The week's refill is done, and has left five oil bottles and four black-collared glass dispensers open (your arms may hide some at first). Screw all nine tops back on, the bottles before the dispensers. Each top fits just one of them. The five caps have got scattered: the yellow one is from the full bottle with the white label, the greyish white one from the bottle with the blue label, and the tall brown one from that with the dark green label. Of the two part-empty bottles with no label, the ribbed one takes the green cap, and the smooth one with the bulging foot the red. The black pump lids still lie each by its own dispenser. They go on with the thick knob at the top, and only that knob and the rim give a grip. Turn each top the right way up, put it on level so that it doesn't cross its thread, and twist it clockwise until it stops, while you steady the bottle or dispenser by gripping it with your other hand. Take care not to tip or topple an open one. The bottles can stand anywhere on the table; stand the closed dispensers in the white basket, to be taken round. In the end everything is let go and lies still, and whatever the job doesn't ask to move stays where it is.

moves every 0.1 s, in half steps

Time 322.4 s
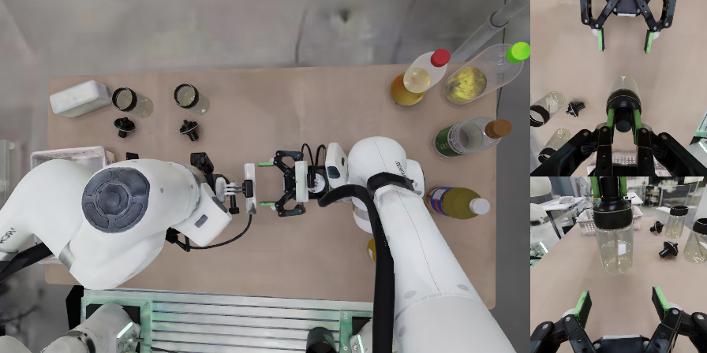C583 R469695249403525495495501600083e546587176 L453667247501600501506501400022e369584161

L448464489500464500490
L447470491499464502490
L438474492500464500490
L431474489498468499490
L447482491500478500490
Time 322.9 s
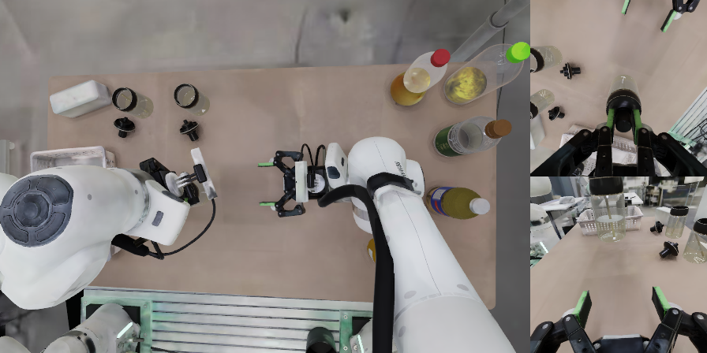C583 R469695249403525495495501600083e546587176 L436658244501600500539500408022e359579152

L448492489500482500490
L444496490500482500490
L427496489500482500490
L450494494500490500490
L457500493500492500490
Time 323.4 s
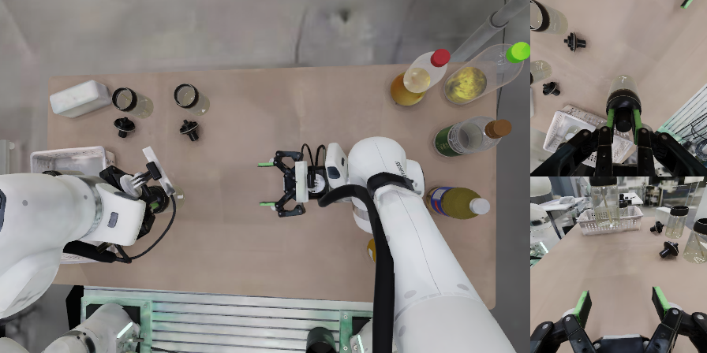C583 R469695249403525495495501600083e546587176 L423656242501600500551499414022e352578144

L447504493500490500490
L421500491502486501490
L447496491502492501490
L457500493502492501490
L448504494500490500490
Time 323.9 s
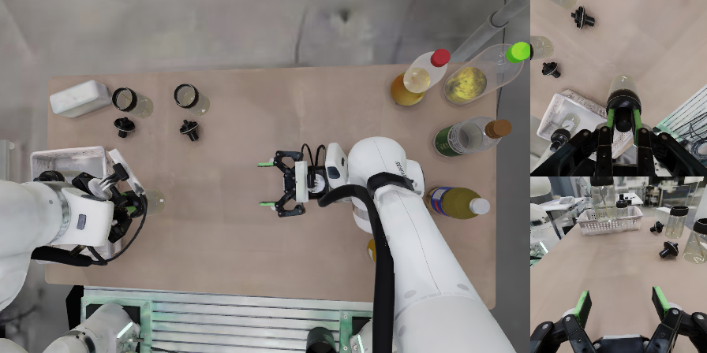C583 R469695249403525495495501600083e546587176 L408657239501600500560499420022e345578137

L423502492502486501490
L447498491502492501490
L456500492502492501490
L448502496500490500490
L421500491500488500490
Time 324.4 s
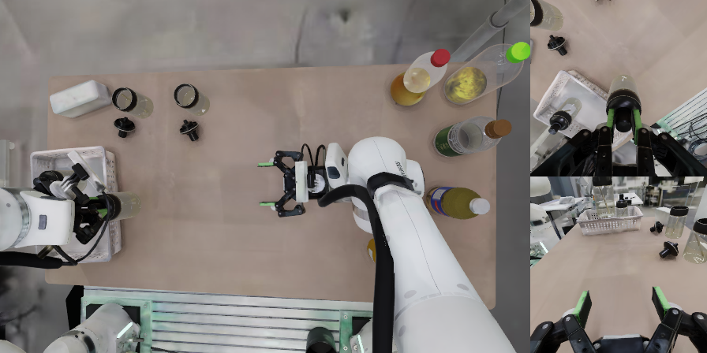C583 R469695249403525495495501600083e546587176 L392657237501600500568499427022e340578130

L447498491500492500490
L456500492501492503490
L447500493501490503490
L422498489500488500490
L447496491501492498490
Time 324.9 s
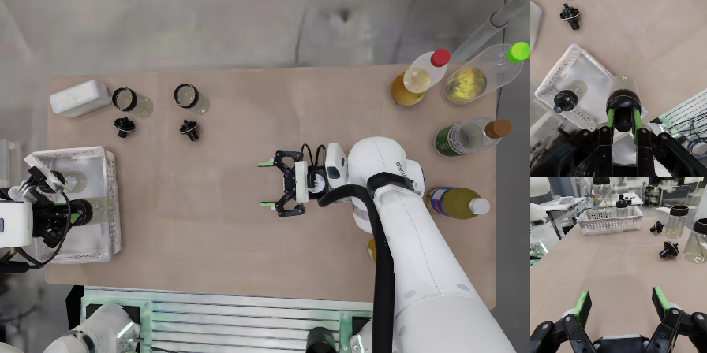C583 R469695249403525495495501600083e546587176 L377656234501600500575499433022e335580122

L455500494502492501490
L448502494501490503490
L424500490501488503490
L447498491500492500490
L453500493500492500490
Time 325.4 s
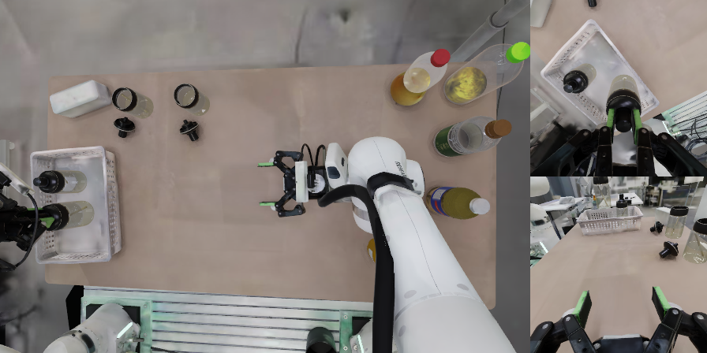C583 R469695249403525495495501600083e546587176 L364657232501600500580500440022e333582115

L444500494500490500490
L422498489499488502490
L450496490502492501490
L457506493501492503490
L444514494499490502490
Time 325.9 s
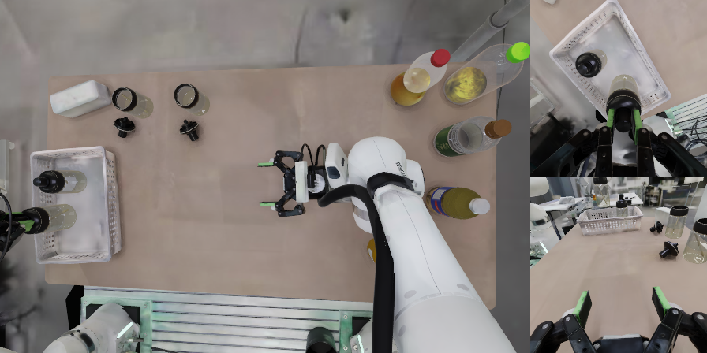C583 R469695249403525495495501600083e546587176 L350658229500600500586500448022e332584111

L421514491500488500490
L454504496503494499490
L481530499502498501490
L493554501
L486564503501496503490
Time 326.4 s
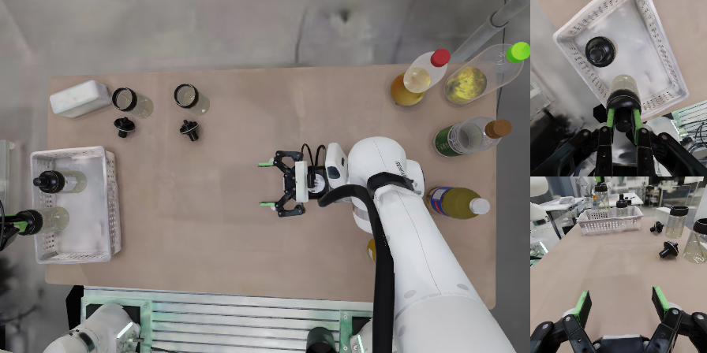C583 R469695249403525495495501600083e546587176 L341666228501600500588499453022e332584109

L490530504
L496518505
L498522504
L497532503
L497526503
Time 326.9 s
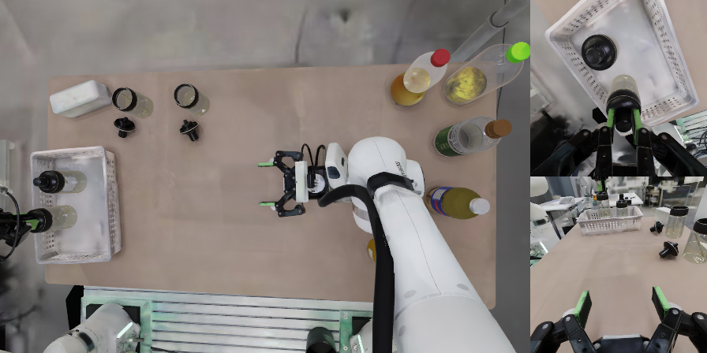C583 R469695249403525495495501600083e546587176 L340673228500600500589500454022e332584109

L496516505
L496514505
L496516505
L497514503
L497514503
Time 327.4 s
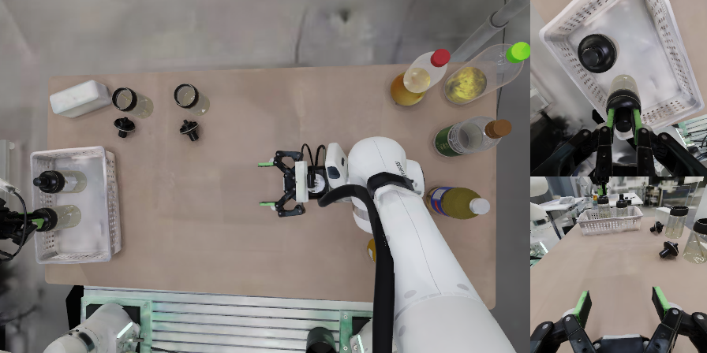C583 R469695249403525495495501600083e546587176 L340677228500600500589500454022e332584110

L497510503
L496504505
L496498505
L496498505
L497500503
L497500503
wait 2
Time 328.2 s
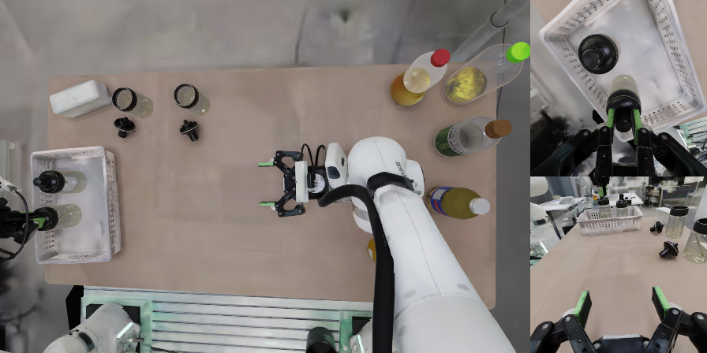C583 R469695249403525495495501600083e546587176 L340678228500600501589500454022e333583111

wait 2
L500506500
L500512500
L500512500
L500512500
L500512500
L500510500
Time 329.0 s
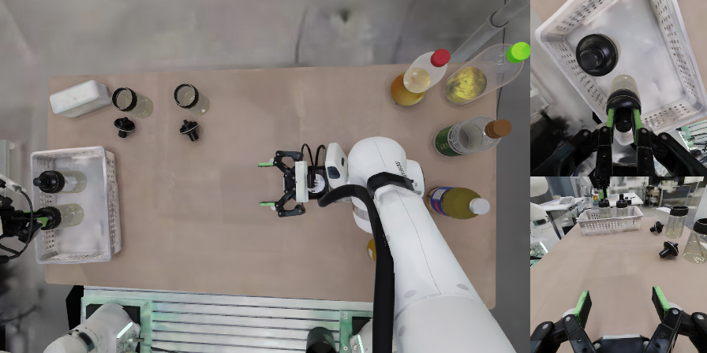C583 R469695249403525495495501600083e546587176 L340680228500600501589500454022e333583112

L500512500
L500512500
L500512500
L500512500
L500514500
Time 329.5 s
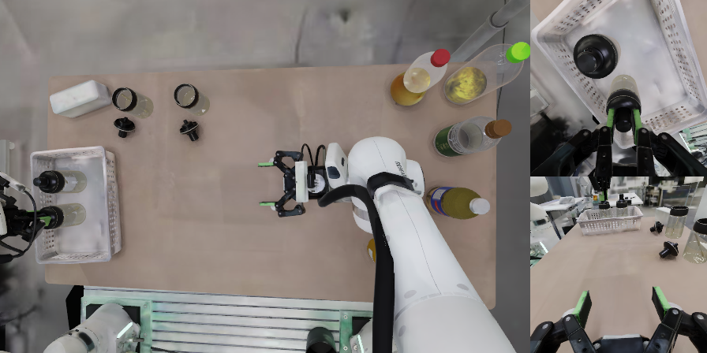C583 R469695249403525495495501600083e546587176 L340682228500600501589501454022e333583113

L501514498
L500500500
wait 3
R488500528500498500500
R479500556500496500500
R474500567500494500500
R476502562500492500500
R477498560500494500500
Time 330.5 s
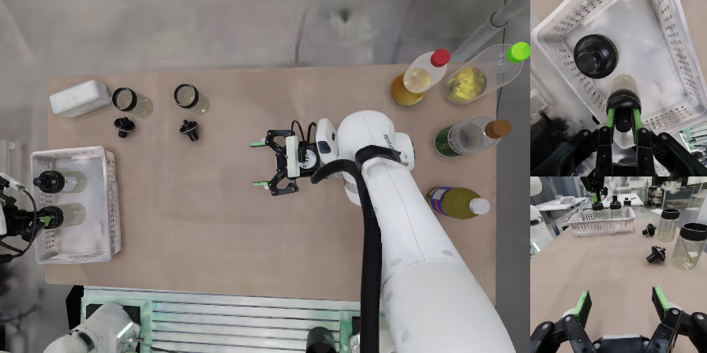C583 R465695261403525493492500600083e543592184 L340682228500600501589501454022e333583113

R476498562498494499500
R475500561498494499500
R476500562500492500500
R479498561500494500500
R477500560498494499500
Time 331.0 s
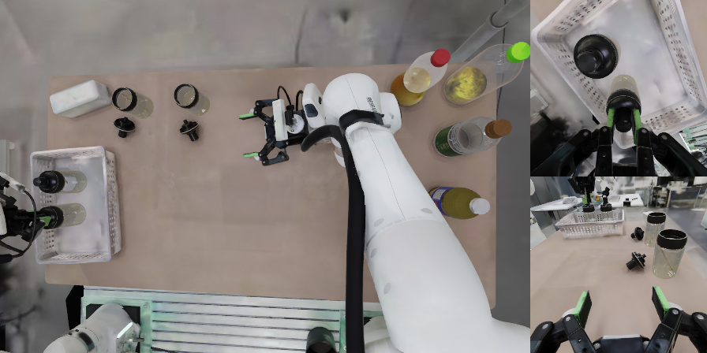C583 R458695278404525488488500599083e540602196 L340682228500600501589500454022e333583113

R476500562498494499500
R476498562500492500500
R476502562500492500500
R477500560498494499500
R478498558499494497500
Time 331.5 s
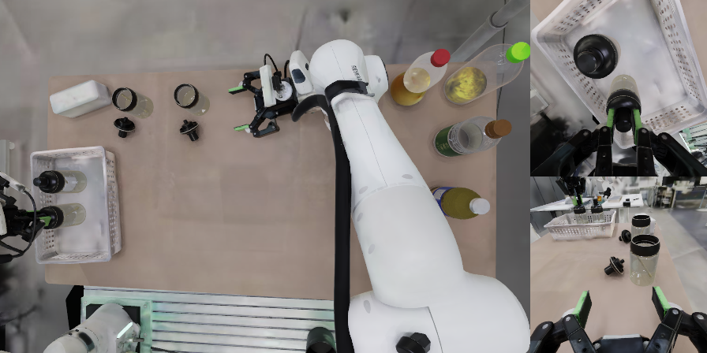C583 R452695294404524484483500599083e538614205 L340682228500600501589500454022e333583113

R487498536
R491500527
R490500524500496500500
R488498528
R491502522
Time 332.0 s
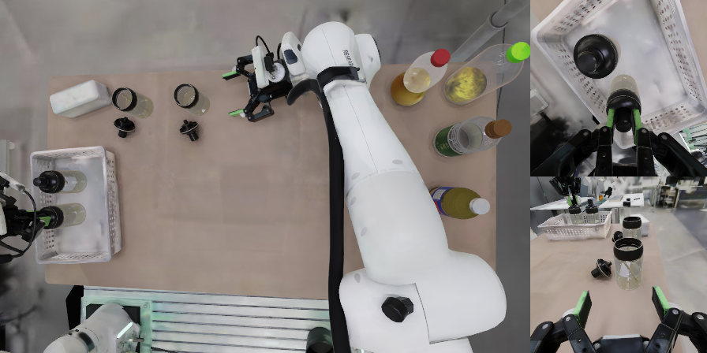C583 R449695301405525481481500598083e536622210 L340682228500600501589500454022e333583113

R495500517
R496498514498496499500
R495498513
R495502513
R495500511
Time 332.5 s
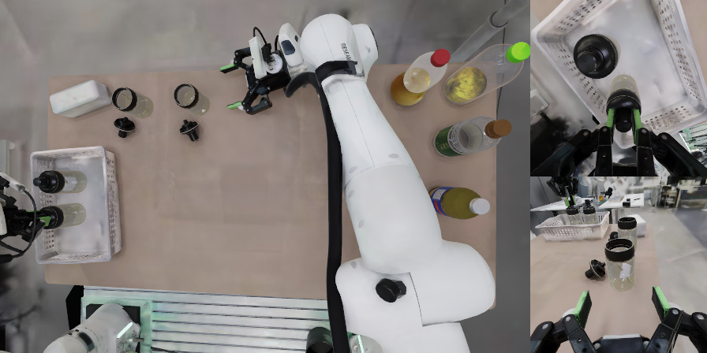C583 R448695306405524480480501598083e536628212 L340682228500600501589500454022e333583113

R497498507
hold
hold
hold
hold
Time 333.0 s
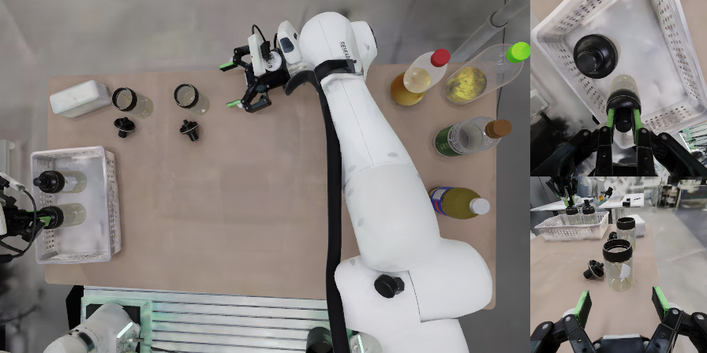C583 R447695307405525480479501598083e536629213 L340682228500600501589500454022e333583113

hold
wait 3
R470506494500498500500
R443512487
R426518484
R436512488
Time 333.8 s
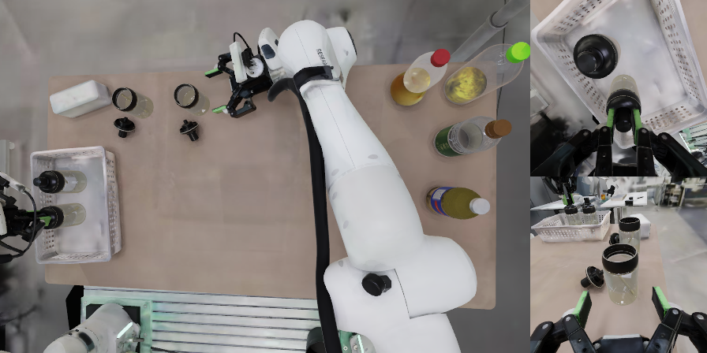C583 R436697303406525478478501597083e532631213 L340682228500600501589500454022e333583113

R447500493
R450500494
R447504493
R459502494
R473500497
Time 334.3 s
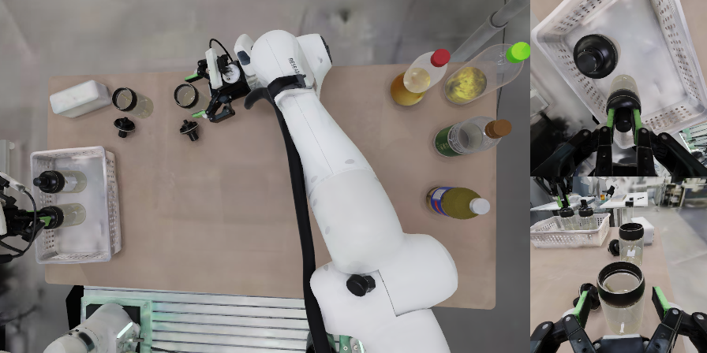C583 R425697301406525478478501598083e527633212 L340682228500600501589500454022e333583113

R491500501
R497500503
R498500504502500501460
R499500502502500501460
R499502502500500500460
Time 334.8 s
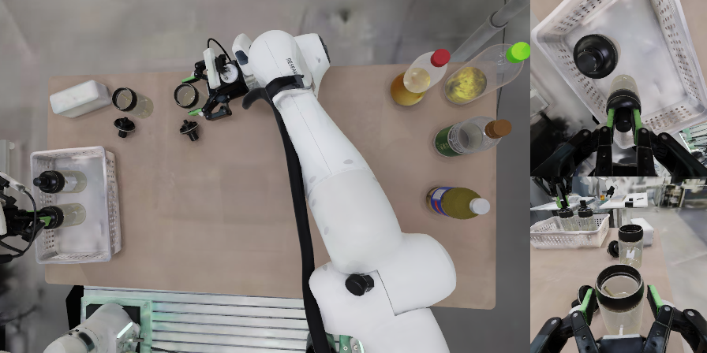C583 R424697301406525478478501598067e527633212 L340682228500600501589500454022e333583113

R500502500500500500460
R500500500500500500460
R500500500500500500460
R500500500500500500460
hold
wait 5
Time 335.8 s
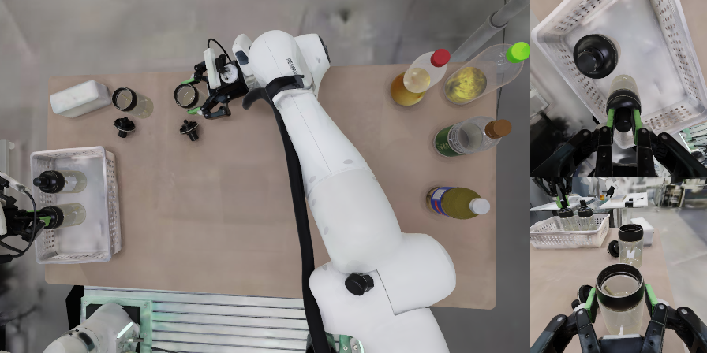C583 R424697301406525478478501598063e527633212 L340682228500600501589500454022e333583113

R500472500 L500500500500500500526
R500444500 L500500500500500500526
R500420500 L500470500500500500526
R502422496 L499438502500500500518
R502434490 L530426512504492502507
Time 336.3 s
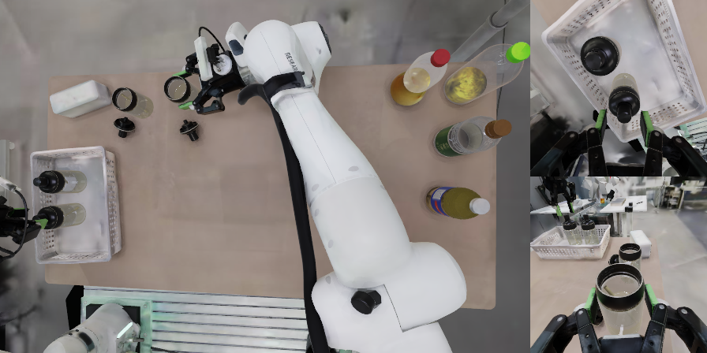C583 R424683302406525479478500598063e528626209 L341675229500600502589501455047e333583112

R502434486 L559440525506484500500
R506450466 L576470532506482500500
R509472447 L564478533507482499500
R511490437 L559480531507482499500
R506490464 L539488516504490500500
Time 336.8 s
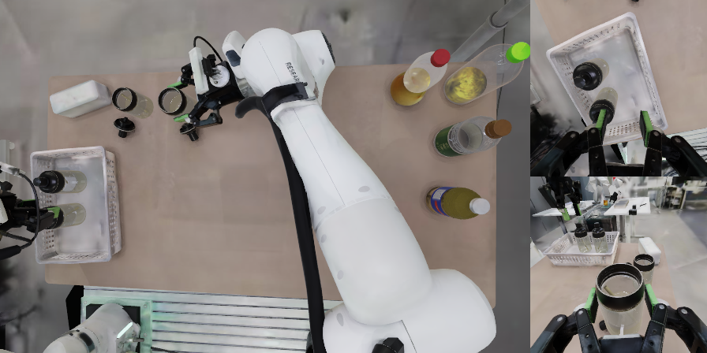C583 R425675293406525478478501597063e530614203 L356668236500600507595502468045e335582114

R506490464 L540488519504490502500
R507496453 L548486524506484500500
R509498432 L567480532509482499500
R507494457 L542488520504490500500
R505494461 L535494521504490500500
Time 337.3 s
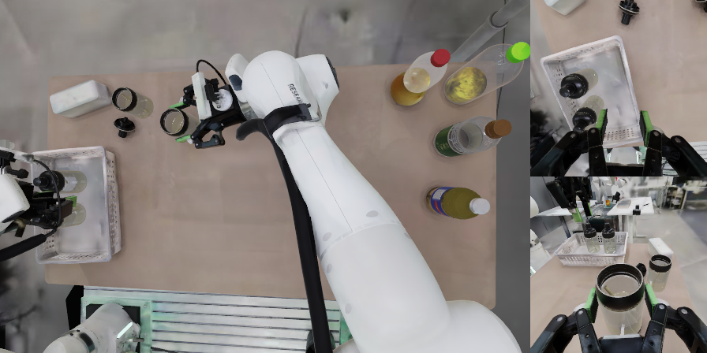C583 R427673281406525478478501598063e533604195 L368665242499599512598504480045e339580120

R507498453 L548496526507484499500
R509498432 L570496536507482499500
R507494457 L540498523502490501500
R505496461 L533502525504490502500
R507498453 L543506527506486500500
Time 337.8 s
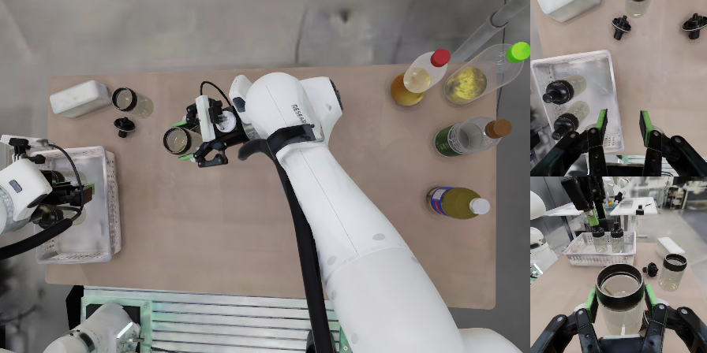C583 R429674270406525478478501597063e535597189 L380665248498599516600504493045e343578126

R510496430 L564514538508484501500
R508492456 L539508527504490500500
R505496461 L530510526504490500500
R505500452 L537516526506486500500
R509498432 L558530537508486501500
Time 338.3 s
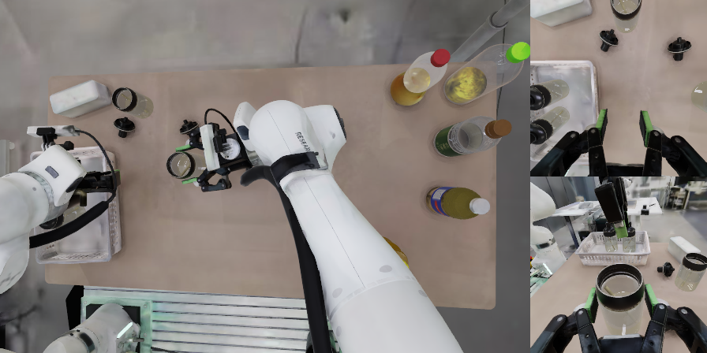C583 R431674257406525478478501597063e537591181 L393669255496598521600503505045e348578135

R507492457 L536520528504492502500
R505496461 L526518526504492500500
R505502452 L532522528506488500500
R508500430 L552542537506486500500
R505494457 L532528526504492502500
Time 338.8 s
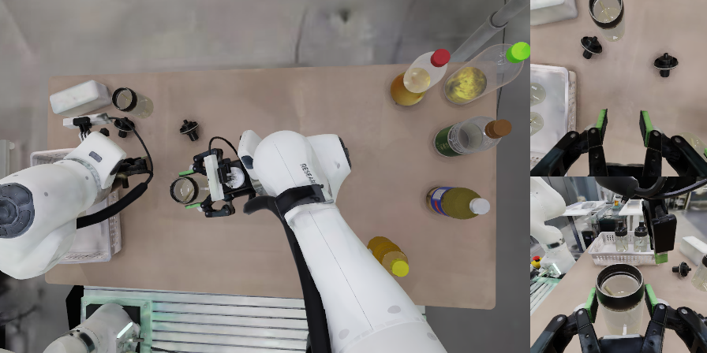C583 R433673244406525478478501598063e539586172 L404678262494597524599503514045e354578146

R505496461 L523520527504492500500
R505502452 L532522526506488500500
R510500430 L550542536506486500500
R506494455 L534530527504492502500
R502508484 L526518526504492500500
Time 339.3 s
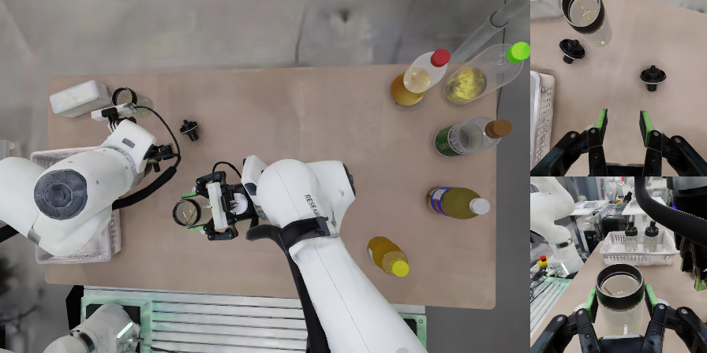C583 R434673234406525479478501598063e541583164 L412685269492596527597502523045e359581157

R499526497 L532520526506488500500
R499534491 L546538534506488500500
R499518491 L534530527504492500500
R498504495 L521514522504494500500
R497500497 L517508516504494502500
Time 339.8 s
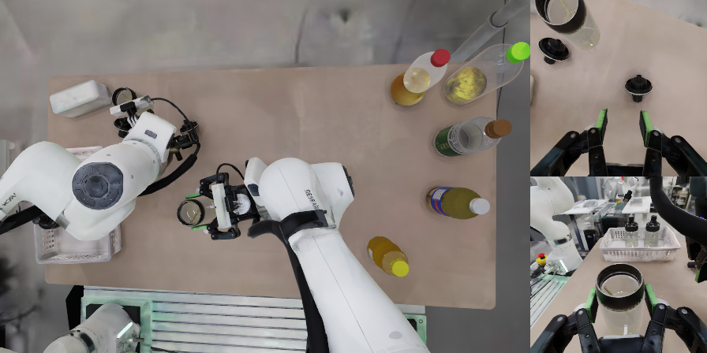C583 R434678233406525479478501598063e540584167 L419691274490595529595501531045e363584165

R497502497 L523518518502494501500
R497504497 L518518518
R497504497 L511506515502496501500
L510502508
R499502497 L510506508502496501500
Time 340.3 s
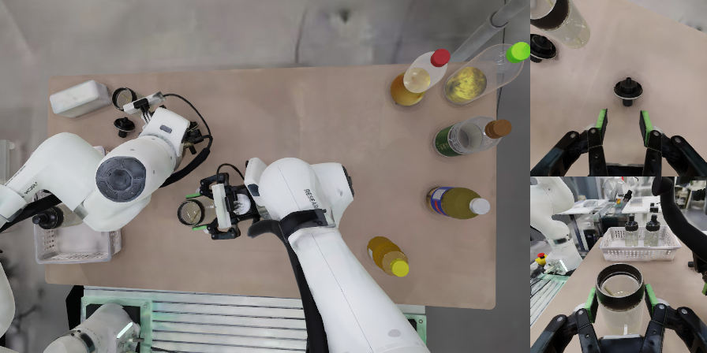C583 R434679233406525479478501598063e540584167 L424695277488595530594501535045e366586170

L509506510
L508506512502498501500
R500502500 L510506508503498499500
L504502506
L500498504
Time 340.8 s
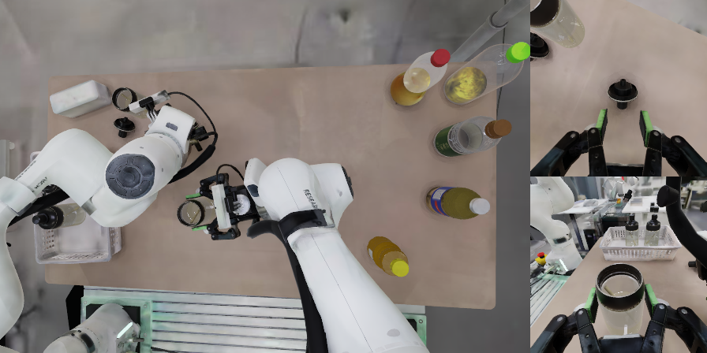C583 R434679233406525479478501598063e540584167 L426697278488594531593500537045e367588173

L498496504
L499496502
hold
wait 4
L497530503501498503500
L493560506
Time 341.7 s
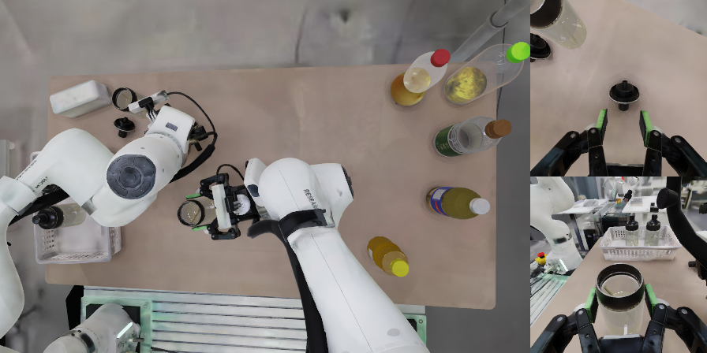C583 R434679233406525478478501598063e540584167 L425697278487594531593500537045e367588173

L496568509
L500548511
L498526510
L501522507
L503522508
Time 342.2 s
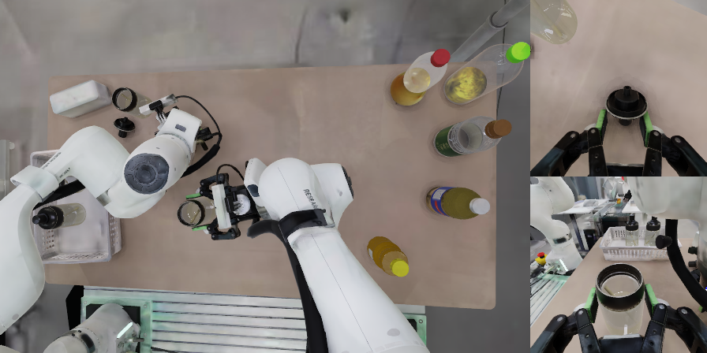C583 R434679233406525478478501598063e540584167 L424710280487594531593501537045e370592178

L501508507
L503500503
L502500501500500500460
L502500501500500500460
L501500503500500500460
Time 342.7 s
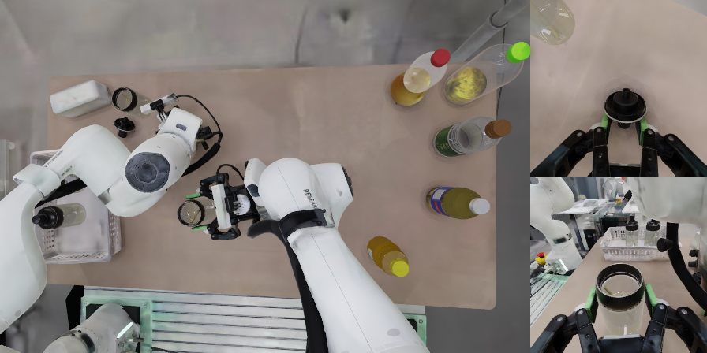C583 R434679233406525478478501598063e540584167 L424711281487594531593500537031e370592179

L502500501500500500467
L502502501500500500473
L502502501500500500473
L499502502500498500473
hold
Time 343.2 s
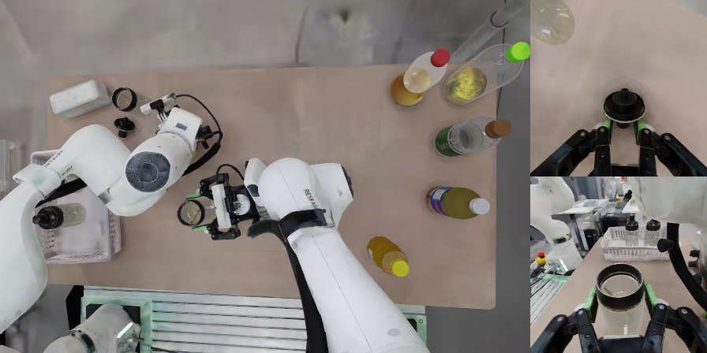C583 R434679233406525478478501598063e540584167 L424711281487594531593500538027e370592179

hold
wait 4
L502456494495500496490
L504410491492498492490
L504390480480496485490
L502410468474494480490
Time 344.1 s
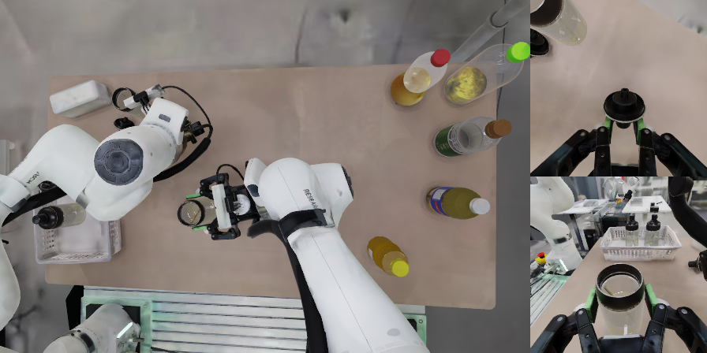C583 R434679233406525478478501598063e540584167 L425695278493597523591497541027e367588173

L509450469468496474490
L507454473471496475490
L509450469471496475490
L509448467471494475490
L509452469470494474490
